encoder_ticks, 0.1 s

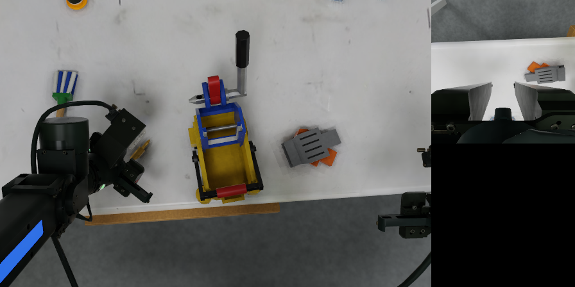R joints -2 82 46 -29 -1 -2, 318 -258 153, 42 0 -91, 0 100 0, 32. L joints -2 120 59 -4 16 33, 416 179 33, 39 -31 -87, 63 78 0, 30. Camera 261 33 759, 24 -1 -97, -2 -100 0
2028,2984,2572,1719,2041,2024,32,2026,3411,2716,1997,2235,2427,30

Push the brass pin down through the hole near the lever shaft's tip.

2028,2984,2572,1719,2041,2024,32,2025,3430,2716,2014,2234,2423,30
